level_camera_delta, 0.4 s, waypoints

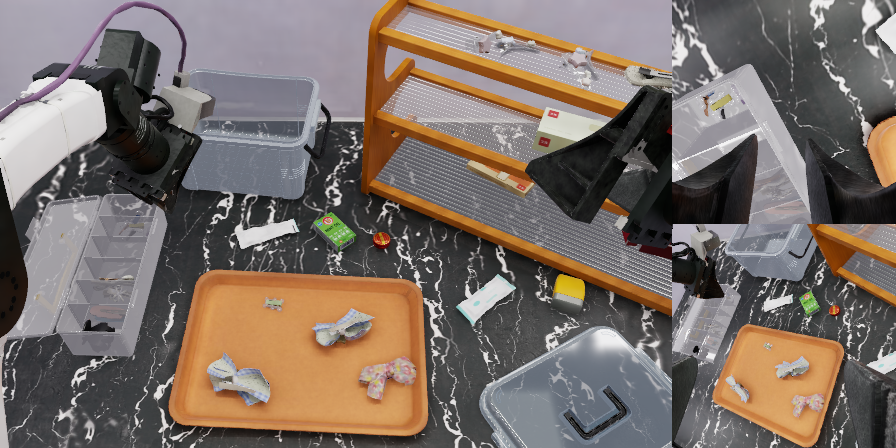R 204 373 376, -42 21 88, 83 49 28, 92. L -235 634 588, 14 90 41, 88 8 -46, 29. Camera 734, 0 76 65, 100 0 0

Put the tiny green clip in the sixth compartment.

R500500500 L562493453491563510501
